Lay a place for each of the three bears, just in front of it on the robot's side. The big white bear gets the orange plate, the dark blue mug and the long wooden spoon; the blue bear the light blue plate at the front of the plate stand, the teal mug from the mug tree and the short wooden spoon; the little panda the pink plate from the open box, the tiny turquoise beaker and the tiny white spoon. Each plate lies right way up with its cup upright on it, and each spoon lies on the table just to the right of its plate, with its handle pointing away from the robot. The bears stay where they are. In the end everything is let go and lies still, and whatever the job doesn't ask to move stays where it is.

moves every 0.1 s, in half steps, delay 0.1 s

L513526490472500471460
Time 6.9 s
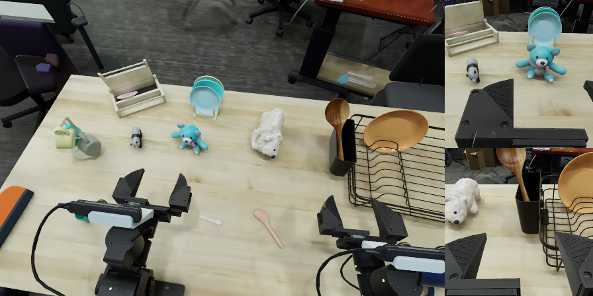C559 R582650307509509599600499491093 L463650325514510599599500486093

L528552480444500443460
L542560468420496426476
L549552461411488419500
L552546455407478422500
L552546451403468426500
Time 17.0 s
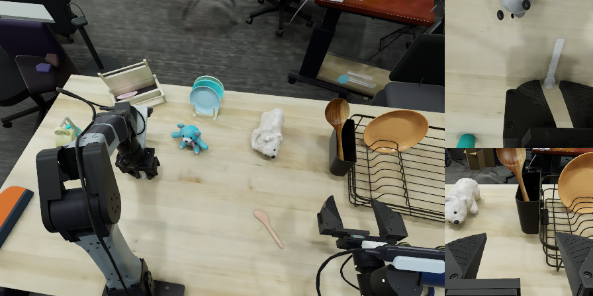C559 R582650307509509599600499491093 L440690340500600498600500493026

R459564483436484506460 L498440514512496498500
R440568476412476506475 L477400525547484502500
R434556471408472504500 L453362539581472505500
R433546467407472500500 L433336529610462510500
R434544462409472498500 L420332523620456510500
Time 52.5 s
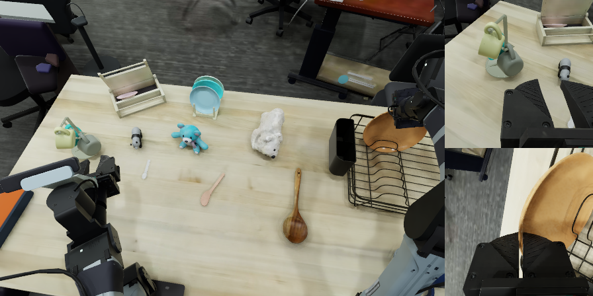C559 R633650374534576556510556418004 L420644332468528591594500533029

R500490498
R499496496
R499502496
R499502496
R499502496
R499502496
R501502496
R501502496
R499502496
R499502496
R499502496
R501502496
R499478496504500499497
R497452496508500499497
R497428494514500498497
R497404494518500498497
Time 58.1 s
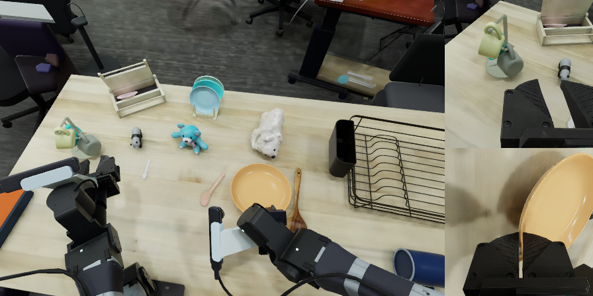C559 R530677303498583556495444582004 L420644332468528591594500533029

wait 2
R496510519503500504497
R491522536505498505497
R500540530500500502497
R506556517496500497497
R505544505
R501526504
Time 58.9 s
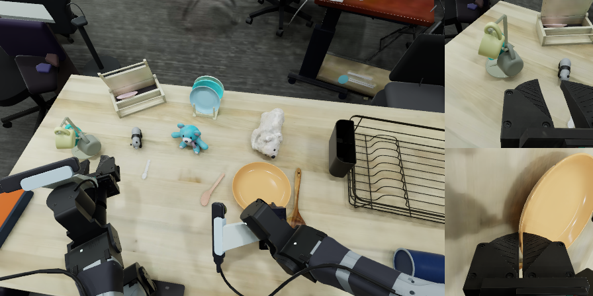C559 R531682306498583556496444582004 L420644332468528591594500533029

R495510505500500500515
R493506505500500500515
R496508503500500500512
R500510500
R500508500
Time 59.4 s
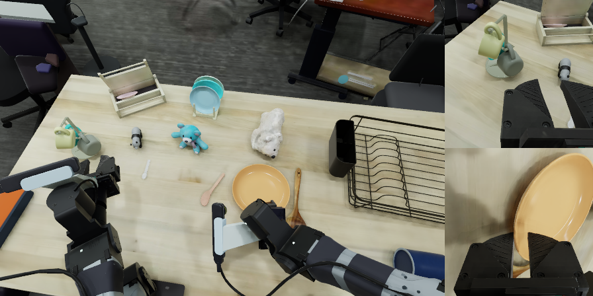C559 R531684307497582557496443582017 L420644332468528591594500533029

R502508498
R502506498
hold
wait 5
R512484472492504497500
R523468446485510496500
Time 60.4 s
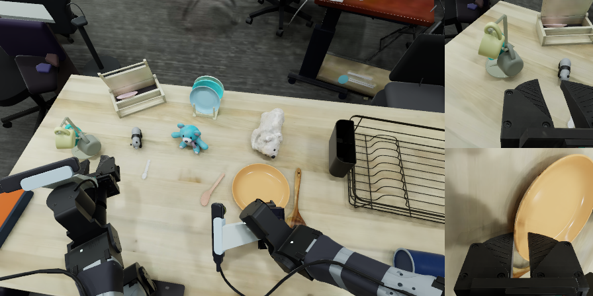C559 R531685307498583556496444583017 L420644332468528591594500533029

R528448440474536518500
R523430446469560540500
R536436455463588553500
R554452454455602554500
R579466445448610545540
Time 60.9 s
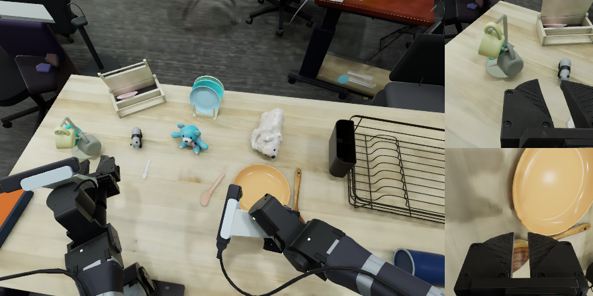C559 R537676301498590544528458586017 L420644332468528591594500533029

R593468439444612538540
R608462433443612526540
R620458428444610516536
R629458424443608510527
R635464422440606504509
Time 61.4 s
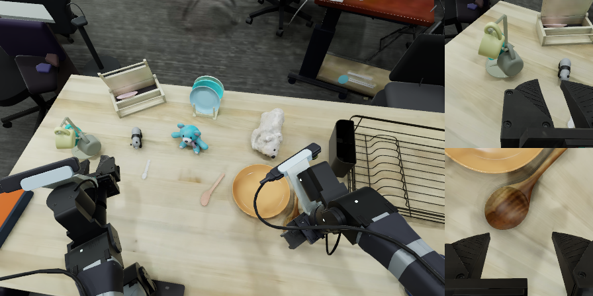C559 R560669296504599516587488548088 L420644332468528591594500533029

R633470420442604504500
R625468423446602505500
R617466426455604508500
R610466433461608511500
R606468435470612514500
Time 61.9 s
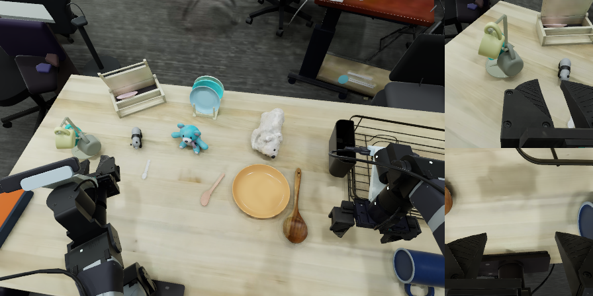C559 R591666288502599485597495478092 L420644332468528591594500533029

R601472440476616515500
R597474443482620517500
R594476449486622516500
R597480453494622517500
R601484456500622518500
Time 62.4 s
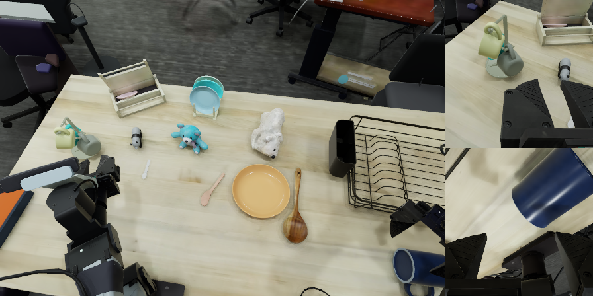C559 R619664277481597483551494414092 L420644332468528591594500533029

R600492461506608515500
R597498469510594515500
R546512482508558513500
R503522494504530514500
R476514503502512512500
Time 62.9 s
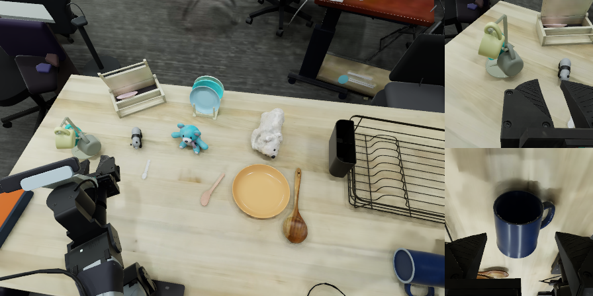C559 R642667268473596502491499400092 L420644332468528591594500533029

R474506505502506512500
R480496505501504508500
R480494503501502508500
R478494503501502510500
R478494501501502510500
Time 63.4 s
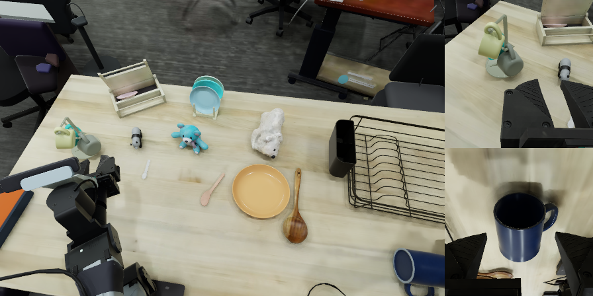C559 R642668268472596503488500401092 L420644332468528591594500533029

R478494501499502510500
R480496499499500508500
R484496498499500506500
R490498497
R496498499
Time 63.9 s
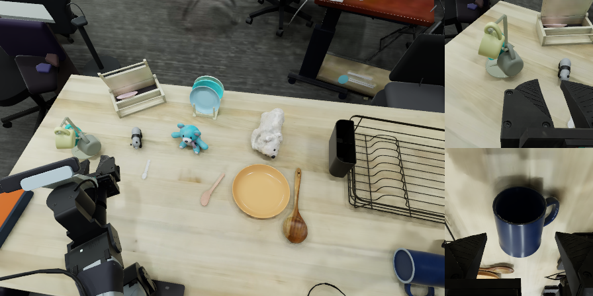C559 R639668268468595504487500401092 L420644332468528591594500533029

hold
hold
hold
R493516509501504496500
R484532516503508492500
R480548517505508489500
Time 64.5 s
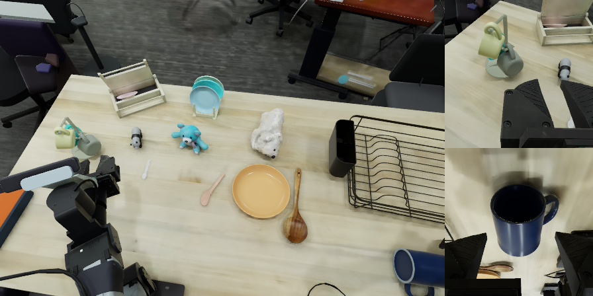C559 R637670268466594503487498401092 L420644332468528591594500533029

R490550519506506485500
R498546512506504485500
R495546509503502490500
R503528508503500492500
R513510508505500489500
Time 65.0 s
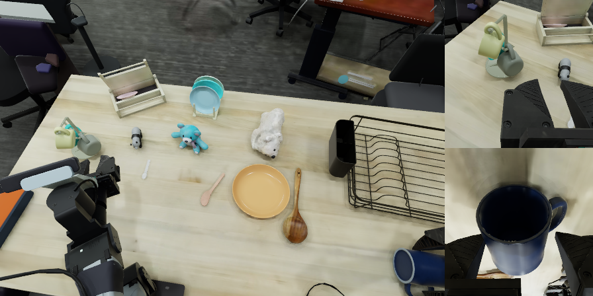C559 R628681269463593502485497401092 L420644332468528591594500533029

R521498507504500487493
R519498506505500489493
R517496506503500490486
R515496504503500492486
R512494502501500492486
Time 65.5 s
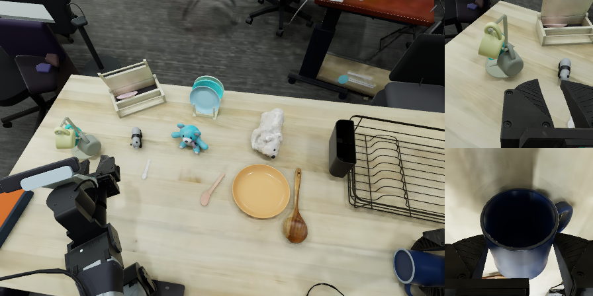C559 R629682270465594504485499401081 L420644332468528591594500533029

R512494502501500492493
R510496501501500494493
R506496499499500496493
hold
hold
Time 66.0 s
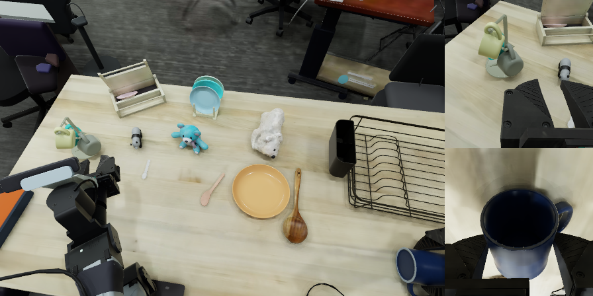C559 R630681270468595505485500401081 L420644332468528591594500533029

hold
R489466491495504505490
R482434486491506507490
R465402493485508494490
R448382503481508480490
R418386519479488466490
R399398528479472462490
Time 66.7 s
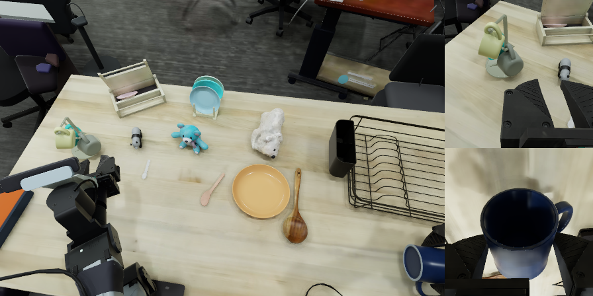C559 R628668271479598500485496401081 L420644332468528591594500533029

R401422529481450464490
R408442524479436466490
R428454522481424464490
R441454528487414459490
R451452539494404454490
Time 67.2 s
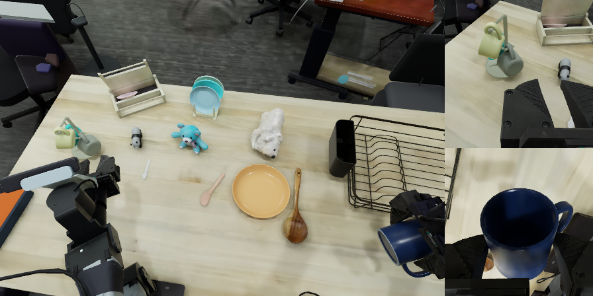C559 R606652282507599492527491404081 L420644332468528591594500533029

R456450548500396452490
R458450560505392449490
R459452570509390448490
R455454585517390445490
R448456598525390444490
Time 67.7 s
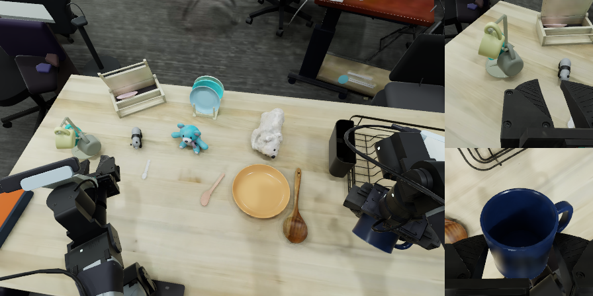C559 R589644291531595510581479445081 L420644332468528591594500533029

R430460610537392445490
R415458622547394447490
R392460631562404453490
R375458638574412464490
R370464632580434481490
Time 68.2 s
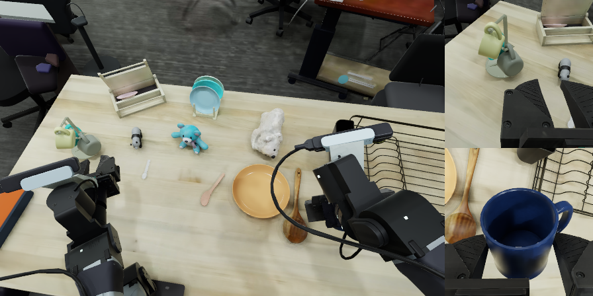C559 R569643304531581550591460508081 L420644332468528591594500533029

R371464624583452499490
R382460617584470521490
R387454608582482538490
R395444603580492556490
R394436597578498570490
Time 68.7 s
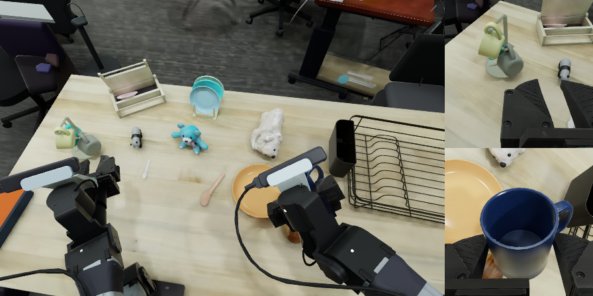C559 R549653315509563577585455526081 L420644332468528591594500533029

R395434593572500583490
R394436585565500596490
R405448573555500596490
R416458564549500592490
R442480548537500564490
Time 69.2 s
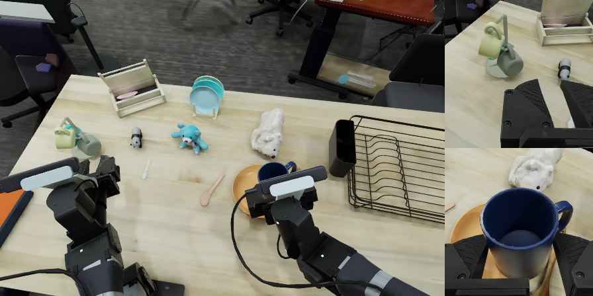C559 R536662323491547588596481520081 L420644332468528591594500533029

R468498534525502537490
R478468531526502527490
R478442535530502526490
R477426537532502526490
R477424537530502526490
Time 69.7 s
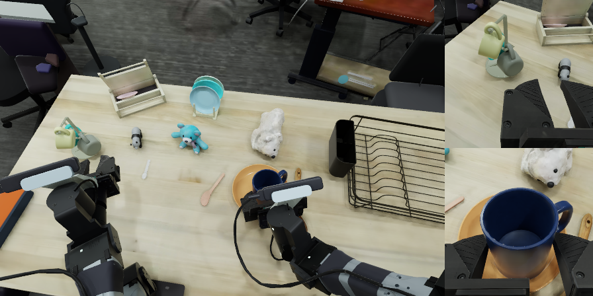C559 R533672323487546588598490520081 L420644332468528591594500533029

R480434533527504523490
R482438533525504521490
R482438531525504521490
R486440528523502519490
R485440526522502517490
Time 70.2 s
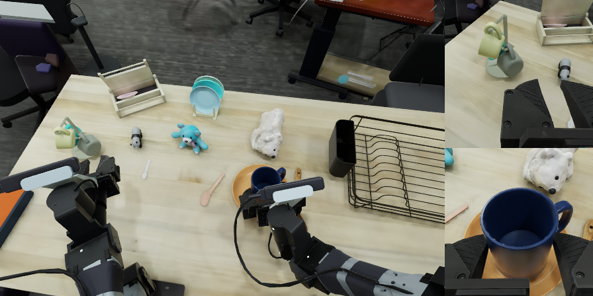C559 R532670325485543589598493519081 L420644332468528591594500533029

R487446522520502515490
R486454518516502512490
R490464513513502508490
R493472511509500507490
R497484506507500505490
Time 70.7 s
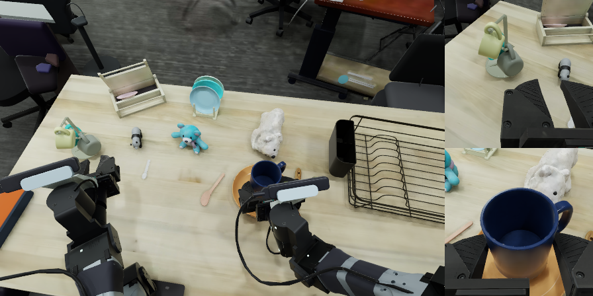C559 R531665327484535592598497518081 L420644332468528591594500533029

R498494502
hold
hold
R500506498
R500506498
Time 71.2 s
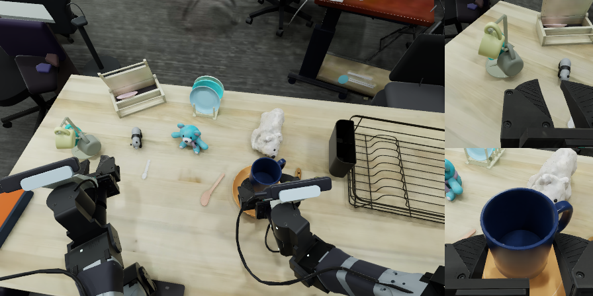C559 R531663328484532593598499517081 L420644332468528591594500533029

R500506498
R500504498
R500504498
R500504498
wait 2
R499512494
R501522490501500504490
R501534492
R505544491
R507558489498500500490
R508564487496500499490
R507542489
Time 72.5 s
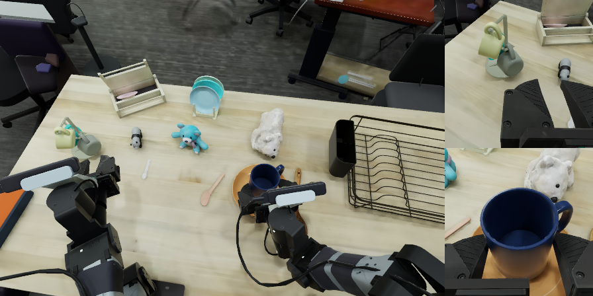C559 R531672327485535592598498517081 L420644332468528591594500533029

R503516492
R503502494500500502514
R505504491500500500512
R505508491498500500510
R510524485491500495500
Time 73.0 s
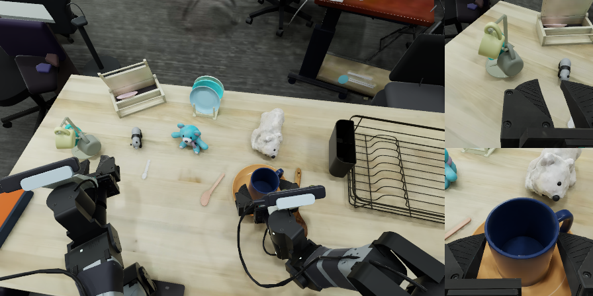C559 R530672328484531594599501517092 L420644332468528591594500533029

R512530484489500493500
R512530484489500491500
R508526487491500493500
R507520491493500495500
R503514494
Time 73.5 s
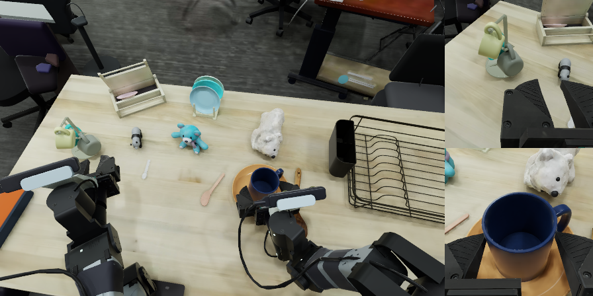C559 R532674327484534593599499517092 L420644332468528591594500533029

R501508496
R500504498
hold
hold
hold
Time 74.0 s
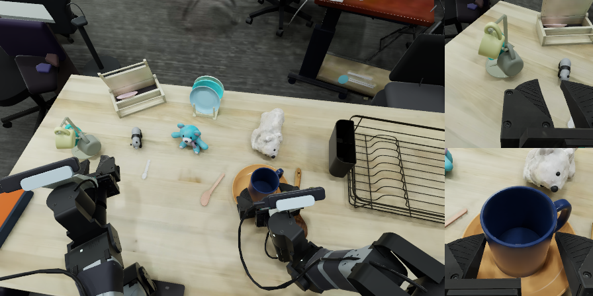C559 R532676326484535592598499517092 L420644332468528591594500533029

R516502470493504493500 L499518524474510516500
R532506439488506487500 L500538546447522529500
R535496415486502484500 L498542579429536542500
R534494409485496480500 L500546595422546551500
R542498422478488475500 L502546605423554557500
R554508432470482470500 L502542609426562562500
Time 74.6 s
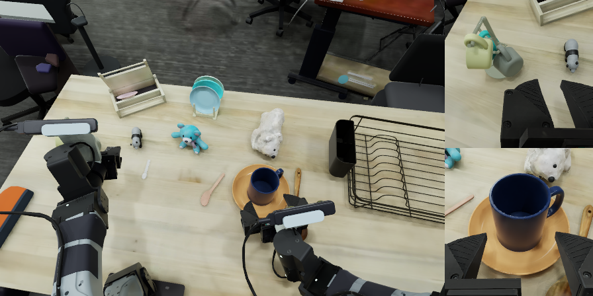C559 R534670314482538591598496520092 L419651346476553582596524513029

R576504448464486472500 L499546615428568564500
R584500452460488475500 L499552615430572566500
R593470459462498487500 L499554617434576567500
R596440463465502497500 L501556617438578567500
R596424465474508501500 L501554617446576566500
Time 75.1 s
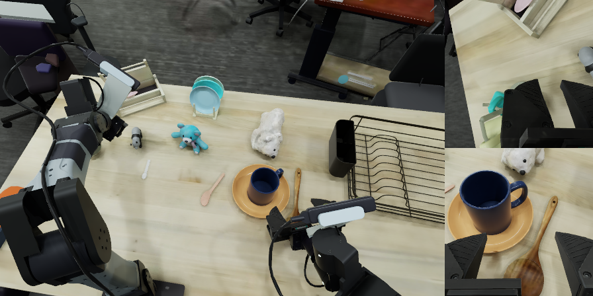C559 R551660308487548587598494518092 L418656375482574565574554460029

R590420466480512505500 L501554617452572563500
R567434471488510504500 L502552605463560553500
R554438483499510504500 L502552594472550544500
R525460489 L502554558479530527500
R503478494 L501556536485516512500
